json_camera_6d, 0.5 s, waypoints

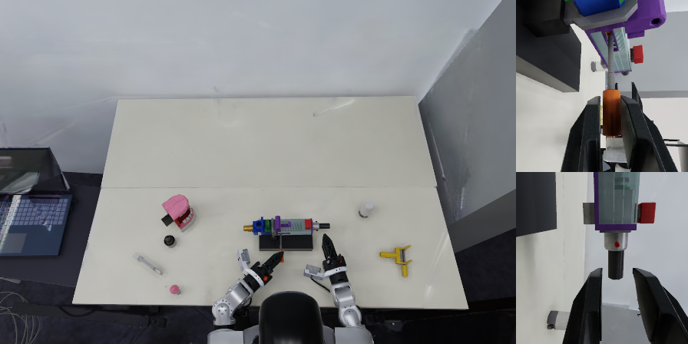R 199 198 1052, -23 -85 47, -10 -46 -88, 23. L 64 244 1041, 71 -57 42, 17 -44 -88, 14. Camera 1138, -1 -45 -89
{"right": {"position": [0.199, 0.198, 1.052], "rotation": [-0.968, 0.249, -0.019, -0.100, -0.457, -0.884], "gripper": 0.023}, "left": {"position": [0.064, 0.244, 1.041], "rotation": [-0.688, -0.692, 0.218, 0.166, -0.443, -0.881], "gripper": 0.014}}

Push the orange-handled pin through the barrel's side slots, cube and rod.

{"right": {"position": [0.199, 0.198, 1.052], "rotation": [-0.968, 0.250, -0.019, -0.100, -0.455, -0.885], "gripper": 0.023}, "left": {"position": [0.063, 0.238, 1.045], "rotation": [-0.690, -0.690, 0.220, 0.167, -0.446, -0.879], "gripper": 0.000}}
